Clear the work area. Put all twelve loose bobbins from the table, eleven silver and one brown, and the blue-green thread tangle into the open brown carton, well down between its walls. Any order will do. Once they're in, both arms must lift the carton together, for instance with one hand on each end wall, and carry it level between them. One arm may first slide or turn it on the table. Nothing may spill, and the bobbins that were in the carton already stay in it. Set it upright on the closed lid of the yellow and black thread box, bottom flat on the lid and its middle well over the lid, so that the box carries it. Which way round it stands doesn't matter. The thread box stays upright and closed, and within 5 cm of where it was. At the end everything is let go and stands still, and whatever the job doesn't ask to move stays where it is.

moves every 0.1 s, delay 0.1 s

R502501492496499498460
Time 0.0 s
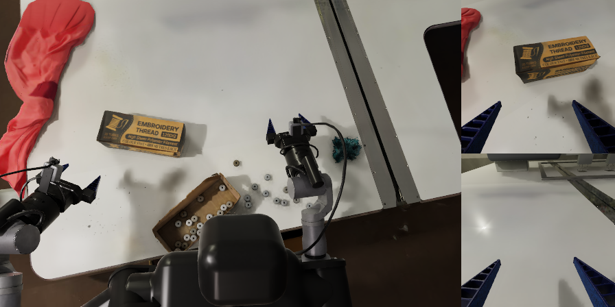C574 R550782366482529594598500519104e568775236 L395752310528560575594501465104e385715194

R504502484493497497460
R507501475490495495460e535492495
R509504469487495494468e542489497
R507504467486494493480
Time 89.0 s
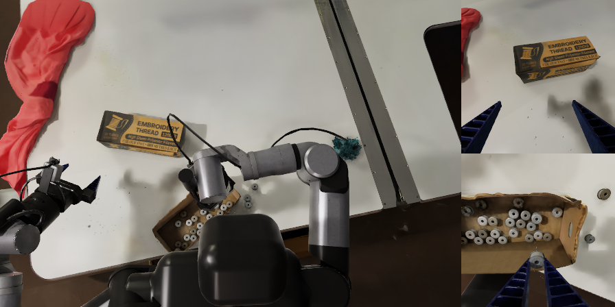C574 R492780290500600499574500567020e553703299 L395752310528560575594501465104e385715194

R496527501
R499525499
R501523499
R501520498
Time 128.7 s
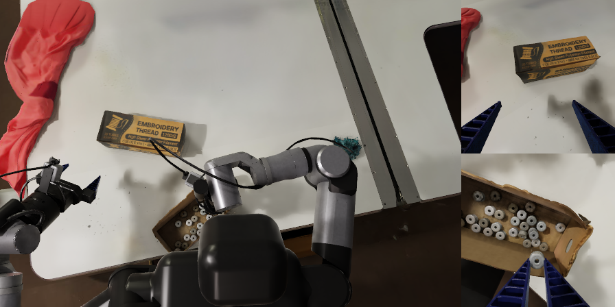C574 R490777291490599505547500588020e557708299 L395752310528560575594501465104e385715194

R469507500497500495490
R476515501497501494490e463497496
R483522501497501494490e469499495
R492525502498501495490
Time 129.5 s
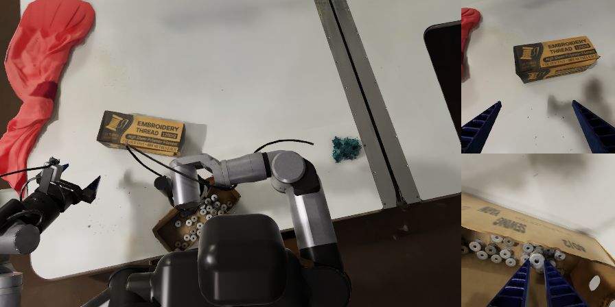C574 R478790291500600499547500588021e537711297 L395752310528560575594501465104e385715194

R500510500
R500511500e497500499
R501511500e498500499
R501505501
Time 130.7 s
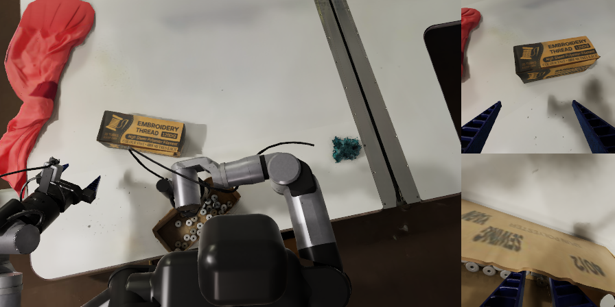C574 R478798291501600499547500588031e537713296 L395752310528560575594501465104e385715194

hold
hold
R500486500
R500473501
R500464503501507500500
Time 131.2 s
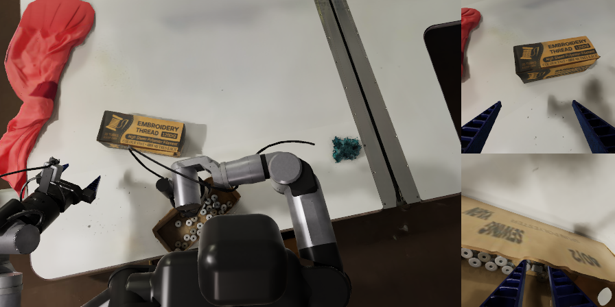C574 R479792290501600499548501588031e538710297 L395752310528560575594501465104e385715194

R502461503501514500500
R509468505501517501540
R517476507501518500540
R526487509500518500540
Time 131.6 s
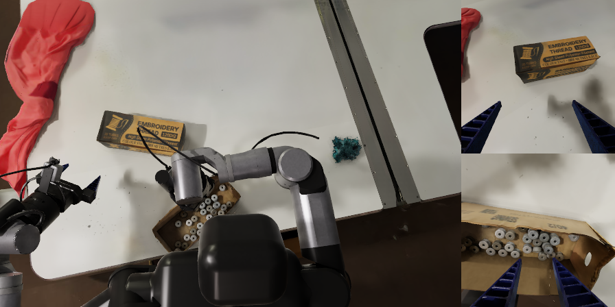C574 R481780292501600500565500576055e541704297 L395752310528560575594501465104e385715194

R529493511500517500539
R533499511500517500527e535493501
R534500510500516500511e535494500
R536501511500516500500
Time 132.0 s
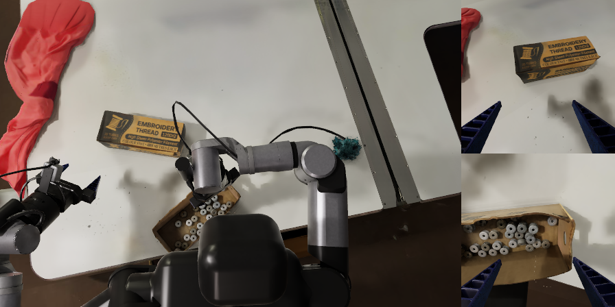C574 R493777297500600500582500557102e554701299 L395752310528560575594501465104e385715194

R534502510499517500500
R533502509499517500500
R533502509499516500500
R534503510499516500500
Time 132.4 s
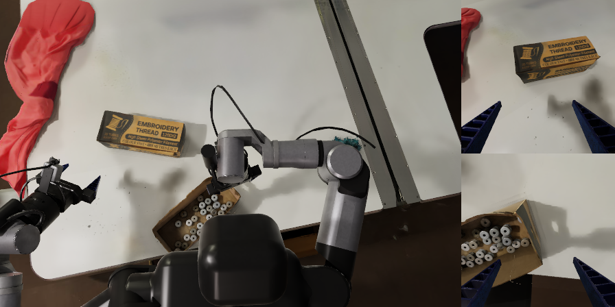C574 R509777303500600500595500532103e570700297 L395752310528560575594501465104e385715194

R534503510500517500500
R534503510500517500500
R534503510500516500500
R534504510499517500500
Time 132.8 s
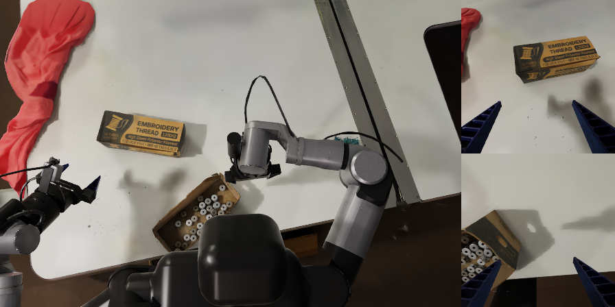C574 R523777309500600500600500508103e582699293 L395752310528560575594501465104e385715194

R534505510499517499500
R535506511499517499500
R534506511500517500500
R534506511500518500500
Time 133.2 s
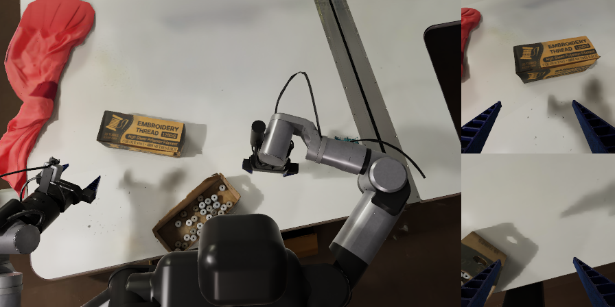C574 R537778314501600500599499483103e592699288 L395752310528560575594501465104e385715194

R535507511500517500500
R535507511500517500500e519507486
R535507511499518500500e517507487
R534506511499517500500
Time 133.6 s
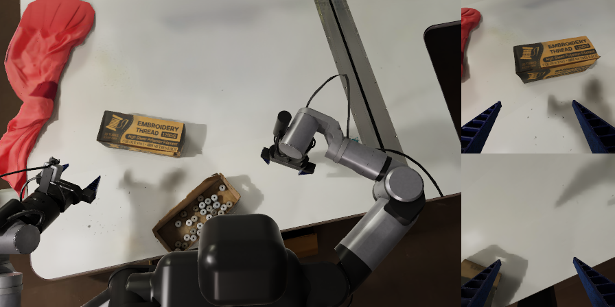C574 R550780319501600500592499460103e600700283 L395752310528560575594501465104e385715194

R535506512500517500500
R534506511500518500500
R535506510500518500500
R535507510499517500500
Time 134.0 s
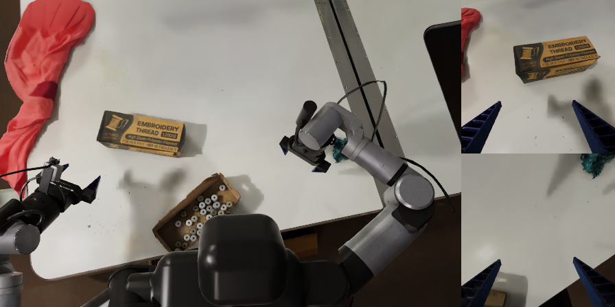C574 R564782325500600500579500439103e605700279 L395752310528560575594501465104e385715194

R536507510499518500500
R535507511500518499500
R536506511500518499500
R535507510500517500500
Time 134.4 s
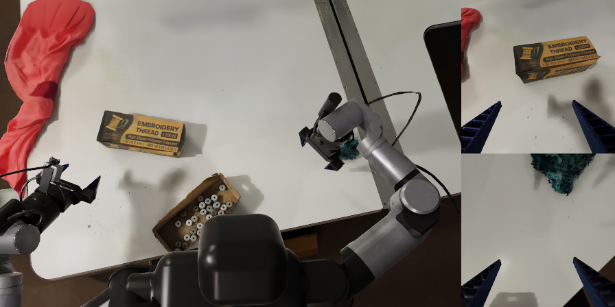C574 R577784330501600500562500421103e607701276 L395752310528560575594501465104e385715194

R536507510500518500500
R536507510499518500500e501510499
R536506511499517500500e500511501
R532506510500516500500
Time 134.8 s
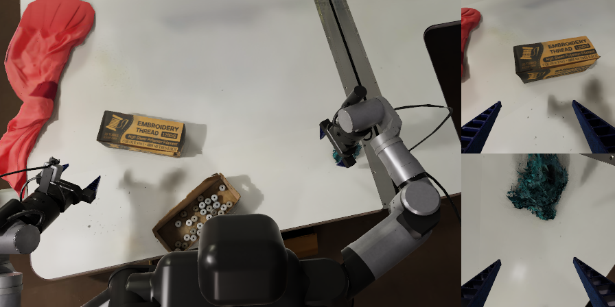C574 R591786335500600500540500408103e608703276 L395752310528560575594501465104e385715194

R530506509500515499500
R526505508500513500500
R523505506500511500500
R515504502499507500500
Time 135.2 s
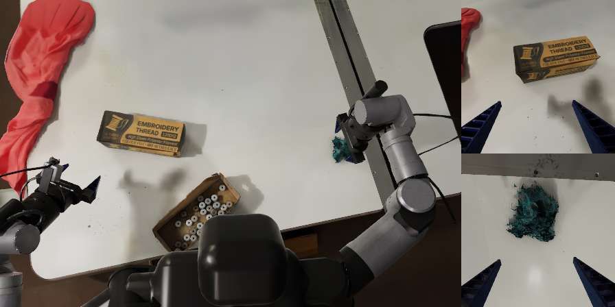C574 R602787339501600501522500403103e607705277 L395752310528560575594501465104e385715194

R512504502499505500500
R513504503499506500500
R512503502500505499500
R509502502500504500500
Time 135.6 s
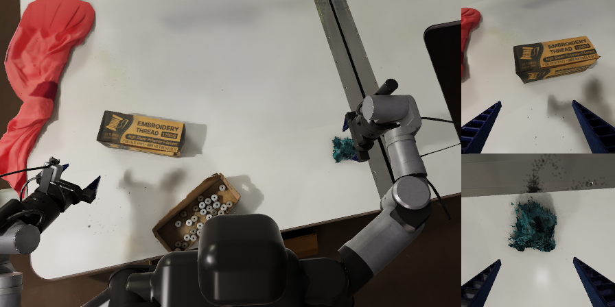C574 R606788341501600500515499401103e605707279 L395752310528560575594501465104e385715194

R509503502500504500500
R508503502500504500500
R506502502
R505504501500502500500
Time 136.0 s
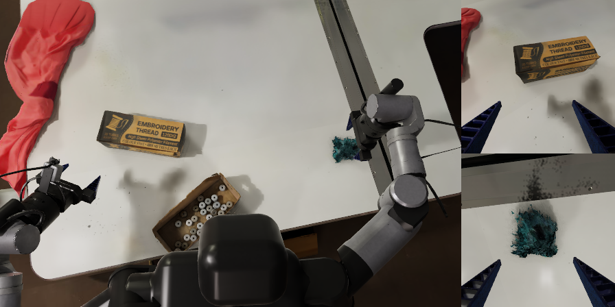C574 R609789341500600500511500401103e604708280 L395752310528560575594501465104e385715194

R504506501500503500500
R504506501500503499500
R504505499
R503503499
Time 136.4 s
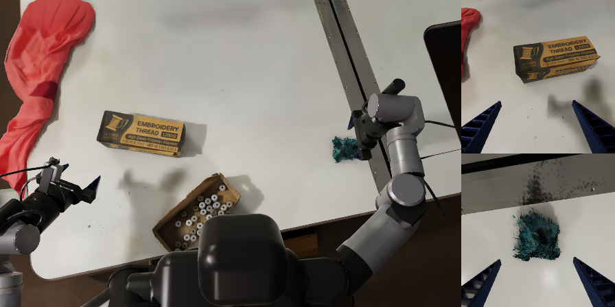C574 R610790342501600500508500400103e604708281 L395752310528560575594501465104e385715194

R502503498
R502503498
R502502498
R503502498
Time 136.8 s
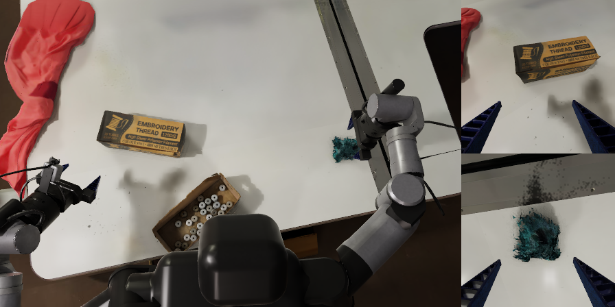C574 R610790342501600500508500400103e603708281 L395752310528560575594501465104e385715194

R503502498
R503502498
R503502498
R503502498
R502501499
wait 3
R501508500
R500515500
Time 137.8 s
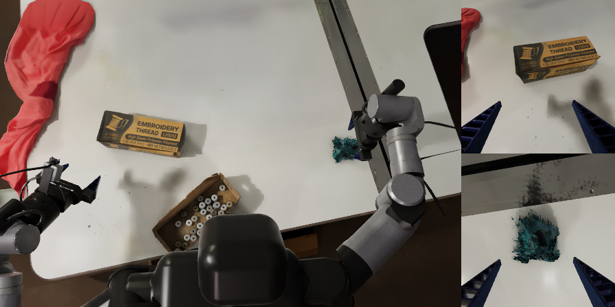C574 R610791342501600500507500400103e603709281 L395752310528560575594501465104e385715194

R499518499
R500517499
R500516499
R499515499
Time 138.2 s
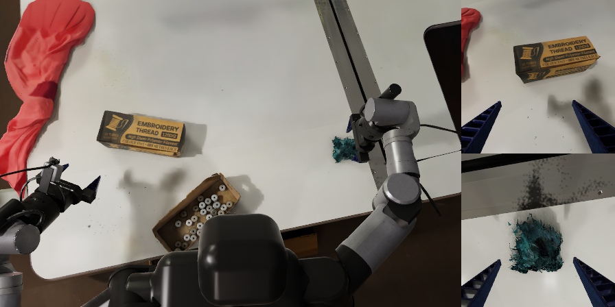C574 R611798342501600500507500400103e602712281 L395752310528560575594501465104e385715194

R499513500
R500513500
R500511500
R499510499
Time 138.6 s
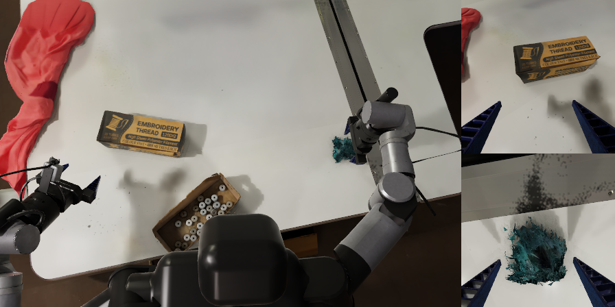C574 R611803342501600500507500400103e601715282 L395752310528560575594501465104e385715194

R499506500500500501460
R499503500499500501460
R499501500500500500460
R497499501500500500460
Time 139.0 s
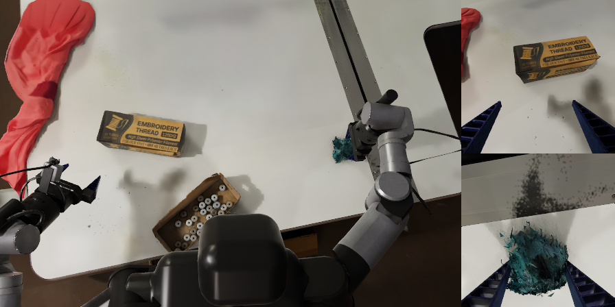C574 R611805342501600500507500400062e600716283 L395752310528560575594501465104e385715194

R498499501500500500465
R499500500500500500465
R499499501500500500465
R499493501
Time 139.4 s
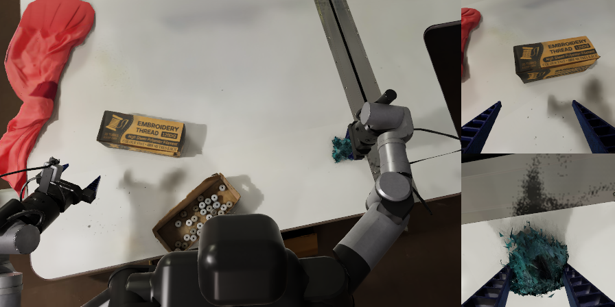C574 R611805342501600500507499400062e601716282 L395752310528560575594501465104e385715194

R499487501
R498484502
R498484502
R498490502
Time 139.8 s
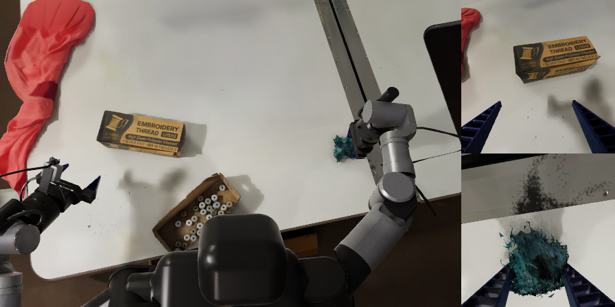C574 R611800341501600499507499400062e601714282 L395752310528560575594501465104e385715194

R498495502
R497498502
R498498502
R498498502
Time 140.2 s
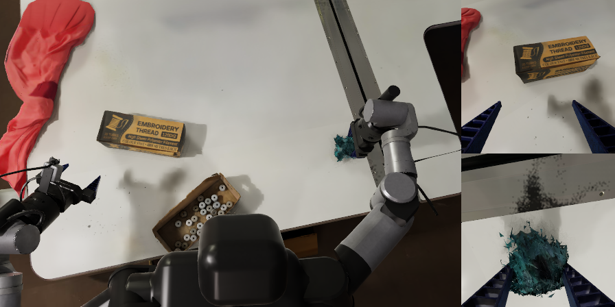C574 R611799342501600499507499400062e602713282 L395752310528560575594501465104e385715194

R498498501
R497498501
R498498502
R498499502
R498499502
R498499502
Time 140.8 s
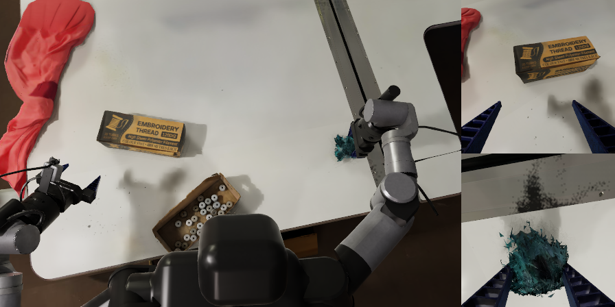C574 R611799342501600499507499400062e602713282 L395752310528560575594501465104e385715194

R498499502
R498498502
R497498502
R497498502
R497498501
R498498501
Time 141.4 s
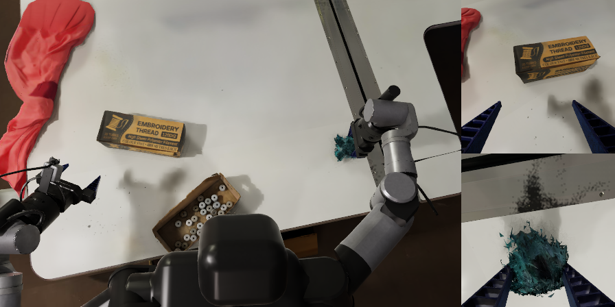C574 R611799342501600499507499400062e602713282 L395752310528560575594501465104e385715194

R499499502
R498499502
R497499502
R497499502
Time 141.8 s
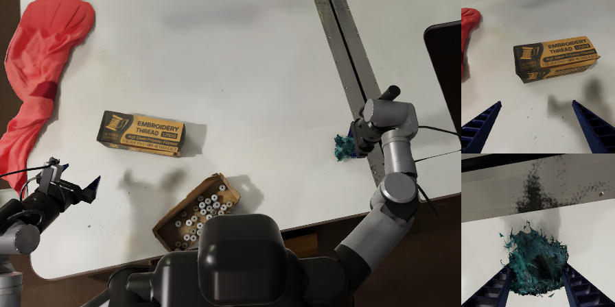C574 R611799342501600499507499400062e602713282 L395752310528560575594501465104e385715194

R498499502
R498499502
R498498501
R498498501
R498499502
R498499502
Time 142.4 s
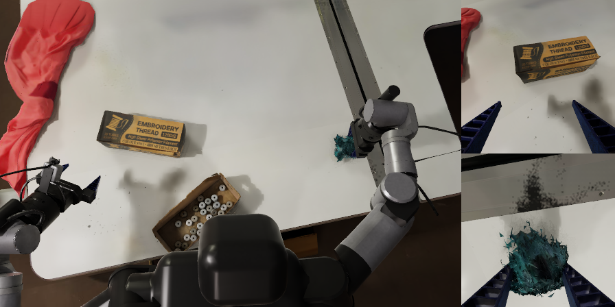C574 R611799342501600499507499400061e602713282 L395752310528560575594501465104e385715194

R498499502
R498499502
R492489499501496501490 L501501498499499500460
R486480497501493501490 L502501496498498500460
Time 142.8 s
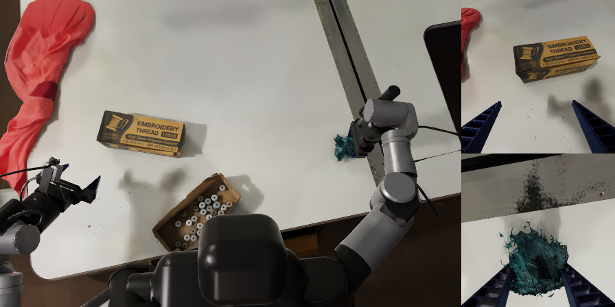C574 R610798341501600499509499400061e603712281 L395753310528560575594500465090e385714194

R478475494500490501490 L503501495497498500460
R471475492500487501490 L504501494496498499471
R471476492501486500490 L504502494496498500484
R472476491501486500490 L504502493496497500495
